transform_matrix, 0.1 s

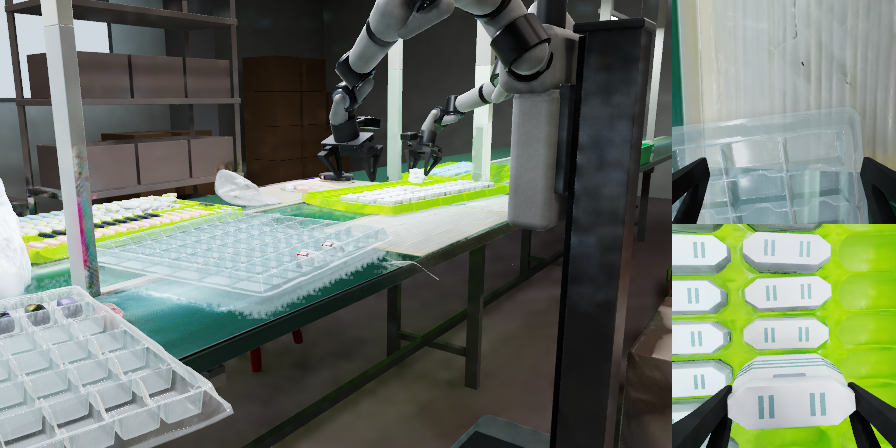R 527 -408 77, 7 36 -93, 98 -20 0, 65. L 330 214 142, 1 -34 -94, -100 -1 0, 89. Camera -451 1287 304, 60 -77 -20, -79 -61 -1
right matrix: 0.183 0.981 0.069 0.527 0.912 -0.196 0.360 -0.408 0.366 -0.003 -0.930 0.077; gripper: 0.065
left matrix: 0.008 -1.000 0.008 0.330 -0.939 -0.010 -0.344 0.214 0.344 -0.005 -0.939 0.142; gripper: 0.089

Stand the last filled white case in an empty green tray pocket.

right matrix: 0.183 0.980 0.077 0.528 0.914 -0.199 0.355 -0.408 0.363 0.005 -0.932 0.078; gripper: 0.024
left matrix: 0.008 -1.000 0.009 0.330 -0.939 -0.011 -0.343 0.215 0.343 -0.006 -0.939 0.142; gripper: 0.090
